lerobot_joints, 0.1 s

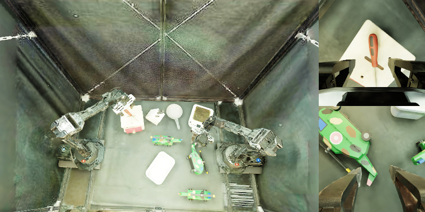R joints -47 -10 50 44 64 -136, 69 -226 105, -50 37 -78, 47 87 12, 46. L joints 47 2 14 0 73 -91, 258 224 160, 0 1 -100, 73 -68 -1, 62. Camera -216 -3 1244, 43 1 -90, 3 -100 0
{"right_j1.pos": -46.7, "right_j2.pos": -9.6, "right_j3.pos": 50.5, "right_j4.pos": 43.9, "right_j5.pos": 63.7, "right_j6.pos": -136.1, "right_grip.pos": 74, "left_j1.pos": 47.2, "left_j2.pos": 2.4, "left_j3.pos": 14.5, "left_j4.pos": 0.3, "left_j5.pos": 73.1, "left_j6.pos": -90.8, "left_grip.pos": 99}

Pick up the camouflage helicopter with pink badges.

{"right_j1.pos": -43.9, "right_j2.pos": -7.6, "right_j3.pos": 48.1, "right_j4.pos": 41.3, "right_j5.pos": 67.2, "right_j6.pos": -141.5, "right_grip.pos": 73, "left_j1.pos": 47.4, "left_j2.pos": 1.8, "left_j3.pos": 13.7, "left_j4.pos": 0.4, "left_j5.pos": 73.6, "left_j6.pos": -91.5, "left_grip.pos": 99}
